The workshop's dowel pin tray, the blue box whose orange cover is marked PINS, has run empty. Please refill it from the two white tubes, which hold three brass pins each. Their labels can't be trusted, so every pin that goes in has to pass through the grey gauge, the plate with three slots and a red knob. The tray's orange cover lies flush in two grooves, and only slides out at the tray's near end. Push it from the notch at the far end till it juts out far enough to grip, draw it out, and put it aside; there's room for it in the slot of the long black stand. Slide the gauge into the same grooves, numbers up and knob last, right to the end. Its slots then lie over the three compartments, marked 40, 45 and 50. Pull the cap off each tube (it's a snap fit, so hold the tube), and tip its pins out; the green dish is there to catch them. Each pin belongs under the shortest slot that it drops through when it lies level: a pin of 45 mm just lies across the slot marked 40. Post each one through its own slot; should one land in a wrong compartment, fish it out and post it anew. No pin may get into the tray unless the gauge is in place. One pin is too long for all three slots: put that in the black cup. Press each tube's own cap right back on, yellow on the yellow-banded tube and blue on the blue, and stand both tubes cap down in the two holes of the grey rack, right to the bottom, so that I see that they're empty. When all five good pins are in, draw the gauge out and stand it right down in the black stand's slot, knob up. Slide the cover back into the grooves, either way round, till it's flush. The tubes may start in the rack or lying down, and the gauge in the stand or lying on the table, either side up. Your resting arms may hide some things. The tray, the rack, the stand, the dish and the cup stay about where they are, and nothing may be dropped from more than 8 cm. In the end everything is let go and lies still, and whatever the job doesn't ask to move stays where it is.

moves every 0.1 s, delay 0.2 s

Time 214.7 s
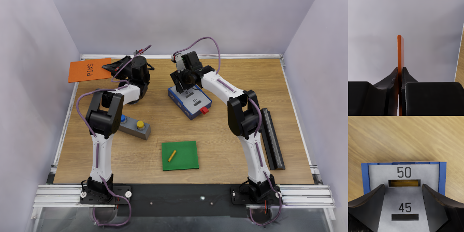C561 R508727418460578548580504561059 L422696420417503556501600497004

R547495445478500479500
R562514426468499471500
R566515420464498470494
R566506419464498471494
R555496434471499478494
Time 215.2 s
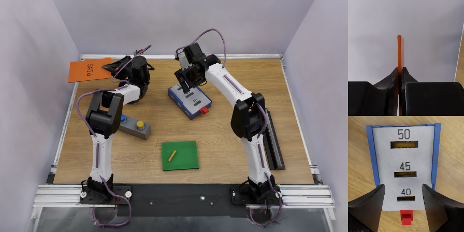C561 R520719402476593529581503559057 L422696420417503556501600497004

R546492449477499483500
R530497472487499490500
R517503490495499495500
R511505500
R510506501
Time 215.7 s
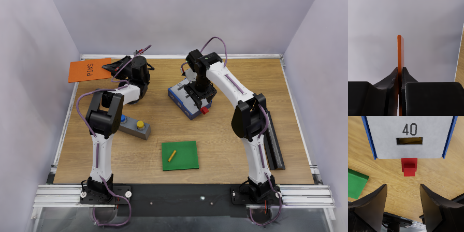C561 R530718385492600505581504559052 L422696420417503556501600497004

R509505503
R509504503
R509503503
R509503503
R508503502
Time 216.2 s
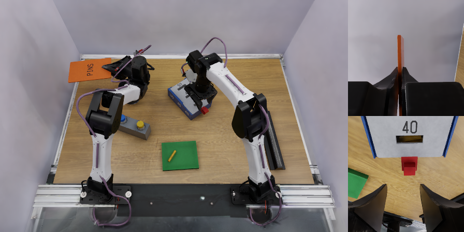C561 R530719385492600505581504559052 L422696420417503556501600497004

R506503501
R502503499
R500502499
hold
hold
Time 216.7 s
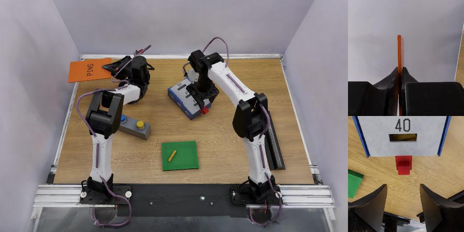C561 R533719385494600505580502559052 L422696420417503556501600497004

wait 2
R497521503501501501500
R496542508503501502500
R497540505501501501500
R496524505502501501500
R494505509504501502500
R496503506
